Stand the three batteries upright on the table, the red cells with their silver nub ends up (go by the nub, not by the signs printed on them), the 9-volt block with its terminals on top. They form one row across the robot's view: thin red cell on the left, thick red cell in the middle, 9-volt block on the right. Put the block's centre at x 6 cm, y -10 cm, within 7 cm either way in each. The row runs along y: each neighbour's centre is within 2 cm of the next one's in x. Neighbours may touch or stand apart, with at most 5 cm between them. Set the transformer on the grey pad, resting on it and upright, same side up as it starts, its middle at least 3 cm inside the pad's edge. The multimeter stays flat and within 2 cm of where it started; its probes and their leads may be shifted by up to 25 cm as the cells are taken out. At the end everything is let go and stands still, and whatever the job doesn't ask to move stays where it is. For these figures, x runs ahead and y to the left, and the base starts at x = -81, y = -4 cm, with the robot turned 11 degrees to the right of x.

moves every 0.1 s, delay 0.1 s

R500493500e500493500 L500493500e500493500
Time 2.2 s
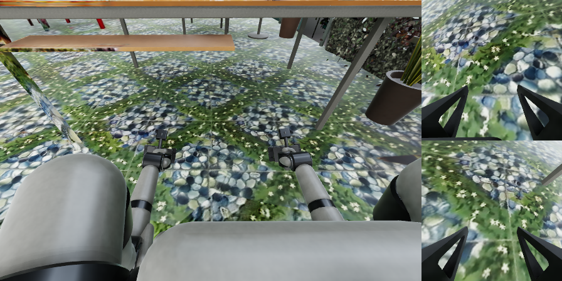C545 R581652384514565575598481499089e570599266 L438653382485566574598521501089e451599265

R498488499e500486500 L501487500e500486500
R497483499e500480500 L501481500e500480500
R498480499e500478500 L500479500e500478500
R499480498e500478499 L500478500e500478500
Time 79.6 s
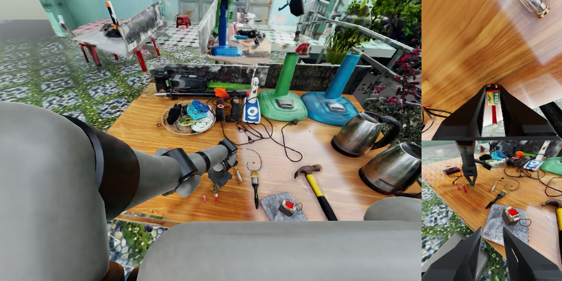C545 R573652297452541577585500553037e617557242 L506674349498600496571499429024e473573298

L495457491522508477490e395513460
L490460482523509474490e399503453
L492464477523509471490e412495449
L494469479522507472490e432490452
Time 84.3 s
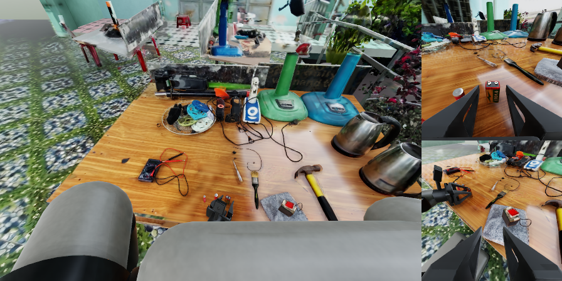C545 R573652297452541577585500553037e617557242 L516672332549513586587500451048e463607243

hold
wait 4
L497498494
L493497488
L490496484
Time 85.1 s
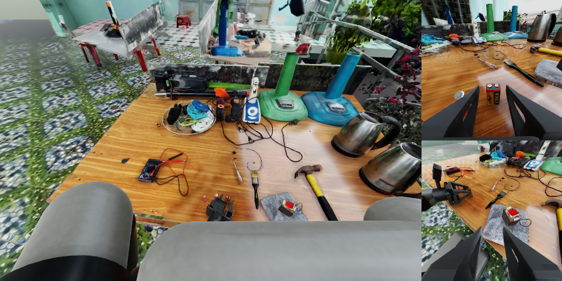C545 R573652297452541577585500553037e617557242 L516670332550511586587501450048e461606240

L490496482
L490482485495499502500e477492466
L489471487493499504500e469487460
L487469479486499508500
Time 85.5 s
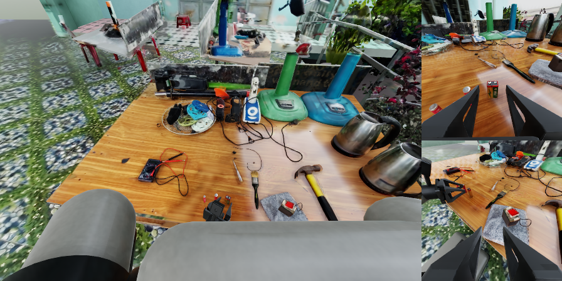C545 R573652297452541577585500553037e617557242 L513662327550516585586500450048e452603231

L483479471478499513500
L486483474482500511500
L488491481487500508500e487487481
L493499489493499505500e501495483
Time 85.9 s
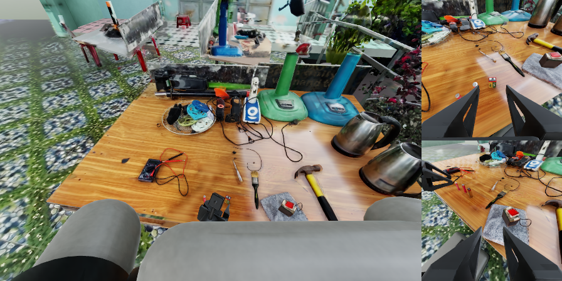C545 R573652297452541577585500553037e617557242 L508655320545542579587500450048e439596223

L499500493
L501501497
hold
hold
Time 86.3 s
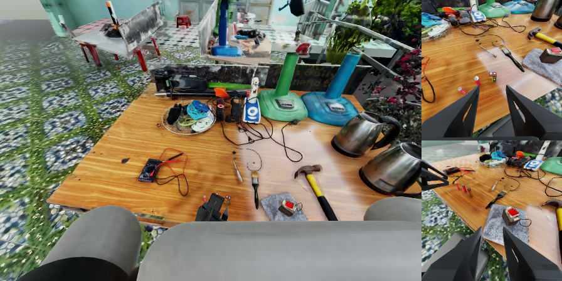C545 R573652297452541577585500553037e617557242 L507655318544546577587500451048e439596219

hold
hold
hold
hold
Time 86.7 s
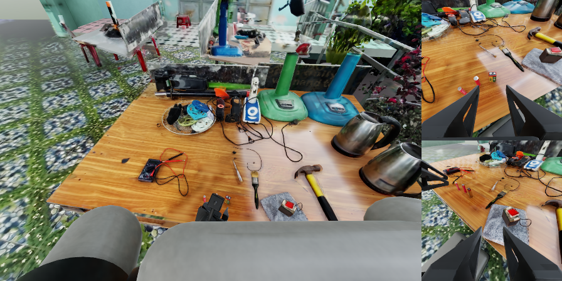C545 R573652297452541577585500553037e617557242 L507655317544546577587500451048e439596219

hold
hold
hold
hold
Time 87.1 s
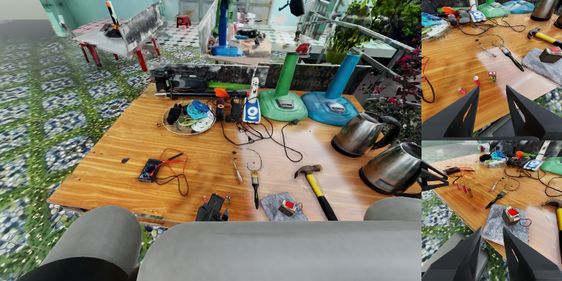C545 R573652297452541577585500553037e617557242 L507655317544546577587500450048e439596219

hold
hold
hold
hold
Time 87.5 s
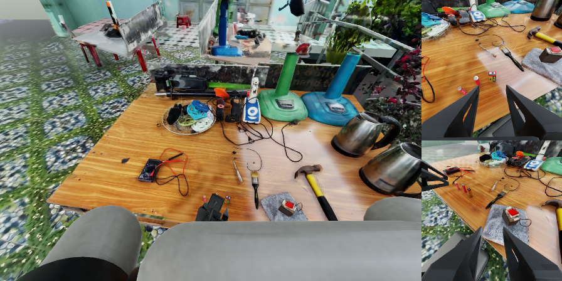C545 R573652297452541577585500553037e617557242 L507655317544546577587500450048e439596219

done
